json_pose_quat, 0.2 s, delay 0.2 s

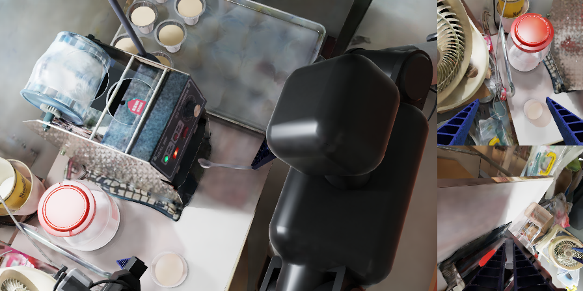R 157 -75 103, 32 77 -55, -36 64 68, 13. L 352 322 314, 58 -15 -80, -25 -97 0, 103. Camera 139 238 1221, 11 -28 -95, -93 -36 0
{"right": {"position": [0.157, -0.075, 0.103], "rotation": [0.230, -0.100, 0.876, 0.412], "gripper": 0.013}, "left": {"position": [0.352, 0.322, 0.314], "rotation": [0.039, 0.942, -0.120, 0.313], "gripper": 0.103}}

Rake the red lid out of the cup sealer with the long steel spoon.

{"right": {"position": [0.158, -0.071, 0.105], "rotation": [0.230, -0.100, 0.875, 0.414], "gripper": 0.000}}
